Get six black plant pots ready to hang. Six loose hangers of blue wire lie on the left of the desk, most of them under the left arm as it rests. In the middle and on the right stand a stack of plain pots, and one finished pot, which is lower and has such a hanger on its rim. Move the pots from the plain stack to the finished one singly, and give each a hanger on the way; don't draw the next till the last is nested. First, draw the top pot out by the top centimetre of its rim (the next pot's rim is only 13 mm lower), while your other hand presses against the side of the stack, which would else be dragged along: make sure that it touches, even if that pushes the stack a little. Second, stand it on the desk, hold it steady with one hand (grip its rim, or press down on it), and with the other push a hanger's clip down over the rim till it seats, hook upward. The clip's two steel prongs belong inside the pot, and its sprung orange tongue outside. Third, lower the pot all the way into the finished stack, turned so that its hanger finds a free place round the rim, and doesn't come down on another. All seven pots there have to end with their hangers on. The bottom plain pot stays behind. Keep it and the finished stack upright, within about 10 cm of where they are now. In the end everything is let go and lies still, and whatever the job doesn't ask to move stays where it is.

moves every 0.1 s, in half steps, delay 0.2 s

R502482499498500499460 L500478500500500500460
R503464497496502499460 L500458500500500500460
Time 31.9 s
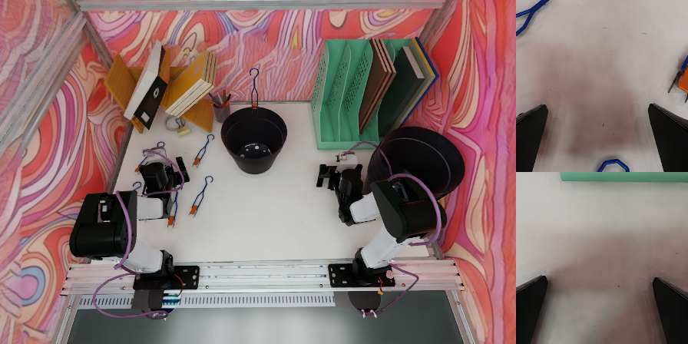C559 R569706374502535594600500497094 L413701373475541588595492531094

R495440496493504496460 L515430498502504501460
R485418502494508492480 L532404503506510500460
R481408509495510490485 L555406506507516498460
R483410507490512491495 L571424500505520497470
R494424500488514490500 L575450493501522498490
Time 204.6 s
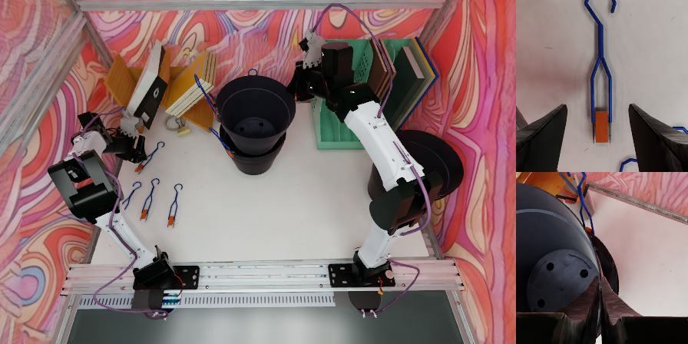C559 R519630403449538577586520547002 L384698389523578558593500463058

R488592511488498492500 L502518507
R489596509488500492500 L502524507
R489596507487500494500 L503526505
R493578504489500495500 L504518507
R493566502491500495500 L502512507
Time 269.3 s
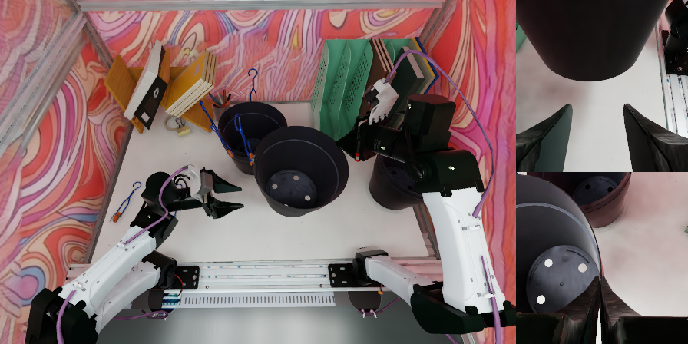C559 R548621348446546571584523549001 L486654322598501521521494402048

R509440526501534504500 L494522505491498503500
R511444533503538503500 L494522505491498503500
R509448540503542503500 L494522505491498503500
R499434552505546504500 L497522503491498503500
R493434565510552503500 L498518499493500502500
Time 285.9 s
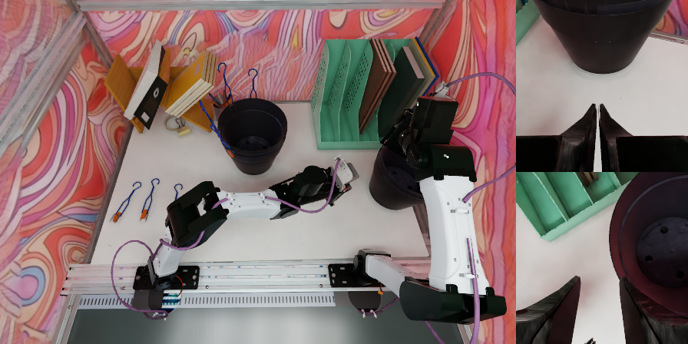C559 R596634357535557575582519447036 L573669340591515538539494408003

R545486474507500498500 L540518497497496503500
R564488467507506498500 L551510505
R547488474509502498500 L542508500
R544484478511500497500 L534510498
R547482481512500495500 L531512495496498505500
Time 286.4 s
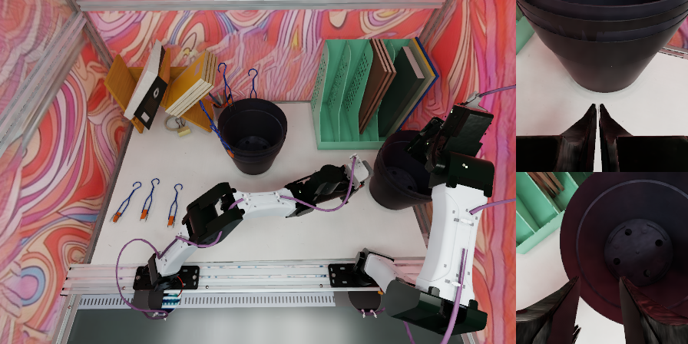C559 R609634349544556570576518438036 L582671342591515540541495409003

R566480476512504493500 L537508496
R550476486512502493500 L529508494
R548478487515500492500 L516514488
R552482486515500492500 L506518485
R568486476515506492500 L504514487
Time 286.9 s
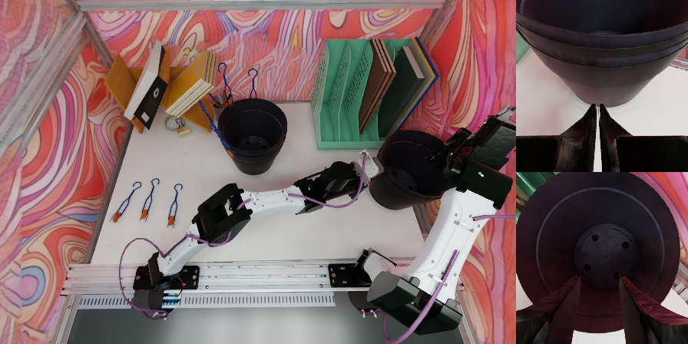C559 R621635342550556566571517432036 L587671344590516540541495409003

R555480485515504492500 L506510487
R550484492516500490500 L506510487
R552492493516500490500 L506508487
R560498489513502491500 L506508487
R553506491513504491500 L506506485
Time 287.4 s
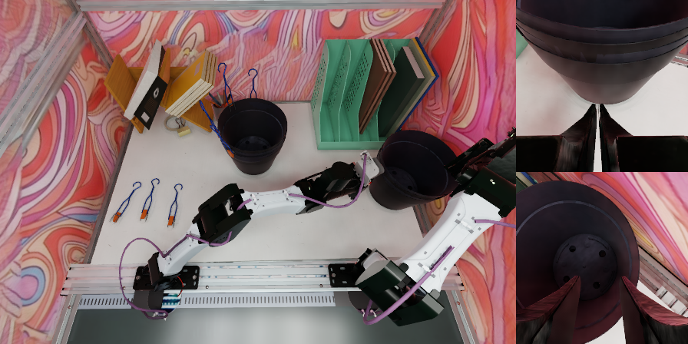C559 R633638335557554562564518425036 L587671344590517540542495409003

R537506503513498491500 L506506487
R527508508513496491500 L506506487
R523500507511498491500 L506506487
R516484511512496489500 L506506487
R508484515512494489500 L506506487
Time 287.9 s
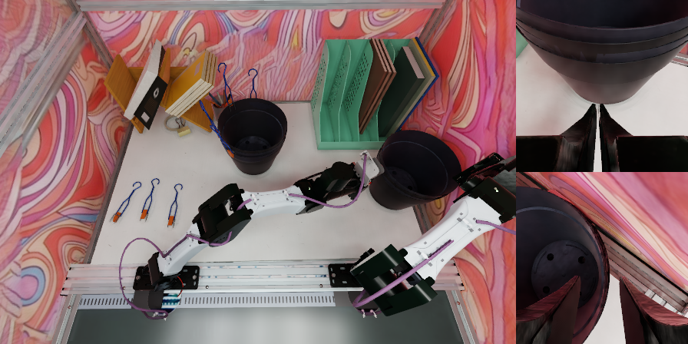C559 R640645331561555558558518421036 L587671344590517540542495409003

R504486514511494491500 L506506487
R502492513511494493500 L505504489
R500490513511494493500 L502502494
R500488515511494491500
R498486514511494491500 L498498506
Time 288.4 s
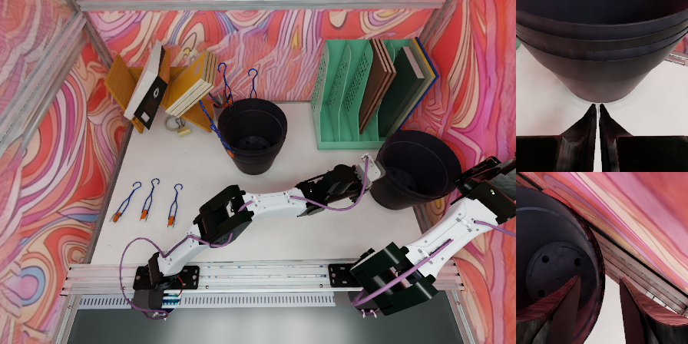C559 R641649331561555557558518421036 L588673341590518540541494409003

R498482514511494491500 L498498506
R500476515511494491500 L498498506
R502472513511496491500 L498498506
R500472513511496491500 L498498506
R500472513511496491500 L499498504
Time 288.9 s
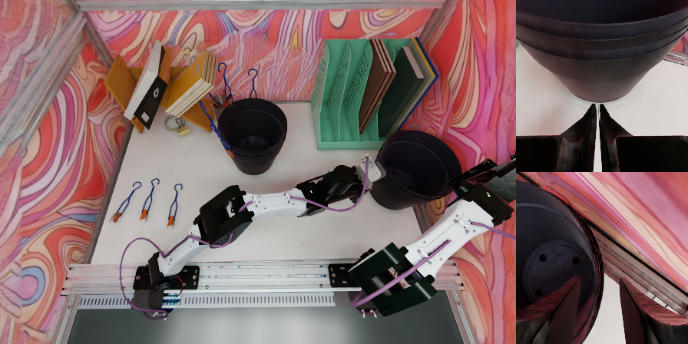C559 R641651331561555558558518421036 L588673341590518540541494409003

R500474513511494491500 L499498504
R500474513511494493500 L499498504
R500474513511494493500 L499498504
R500474513511494493500 L499498504
R498474514511494493500 L499498504
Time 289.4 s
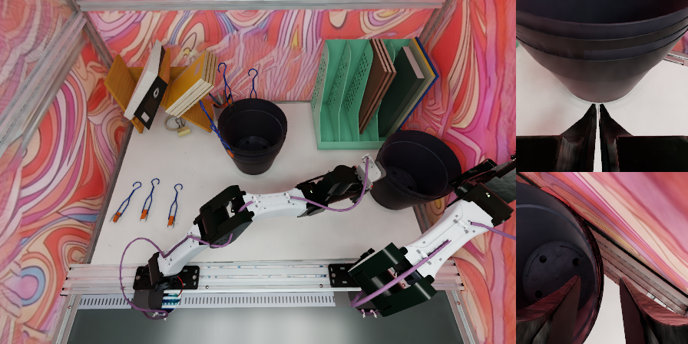C559 R641650331561554558558518421036 L588673341590518540541494409003

R498474514511494493500
R498474514511494493500
R500474515511494493500
R500474515511494493500
R498476512511494493500
R497478511508496494500
R497480511508494494500
R497482511507496496500
R499482510507496496500
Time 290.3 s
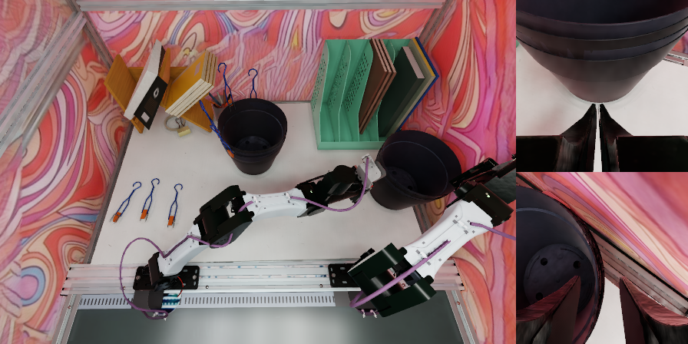C559 R641649332562553558559518421036 L588673341590518540541494409003

R499482510507496496500
R499482510507496496500
R499482510507496496500
R499482510507496496500
R498482508507496496500
R498486508507496498500
R499488504
R499492504
R499494504
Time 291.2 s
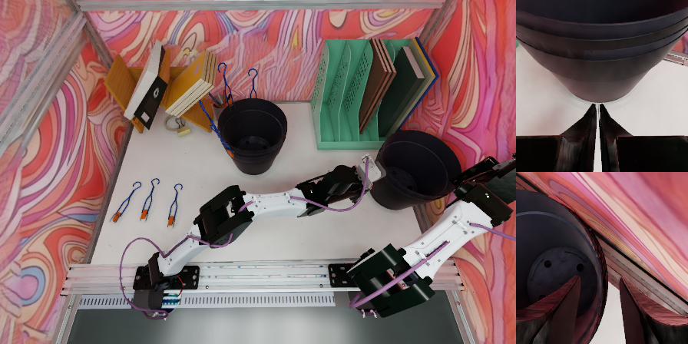C559 R641648333561550561561519423036 L588673341590518540541494409003

R499494502
R499494502
R501502504 L508498502
R500508506 L513498504
R502514509 L519498508
R502520509 L519510508
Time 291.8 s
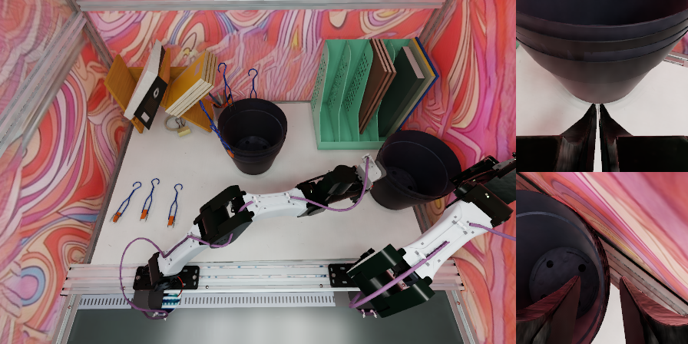C559 R641648333561550562561520423036 L589671342590516540541494409003

R501520511 L519520508
R501518511 L517524505498500508500
R502514507 L510526503498500508500
R503514503 L508524502498500508500
R504514501 L507520504498500508500
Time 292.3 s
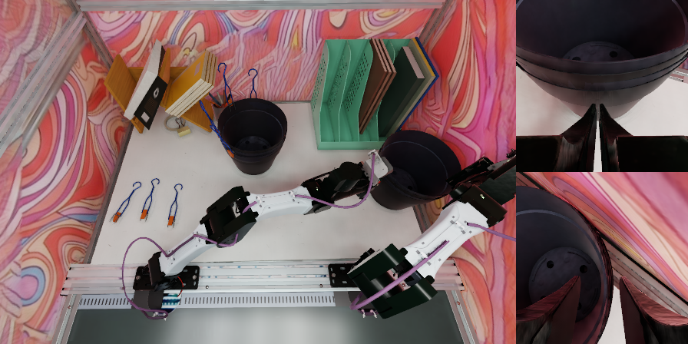C559 R641651335560550563562520425036 L593669344591514540541494409003

R502512501 L507516504498500506500
R502512501500504500493 L507518504498500506500
R500508500501504498492 L506522502498500508500
R500508500501504498494 L506522502498500508500
R501508498 L504520501498500508500
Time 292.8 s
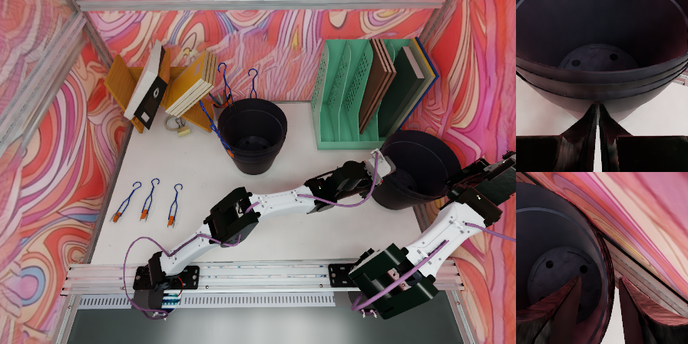C559 R641654335560550563562520425029 L595669344591514540541494409003

R502504499 L501522502498500508500
R502504499 L501522502498500506500
R502504499 L500522500498500506500
R502504499 L500524500498500506500
R501504498 L500522500498500506500
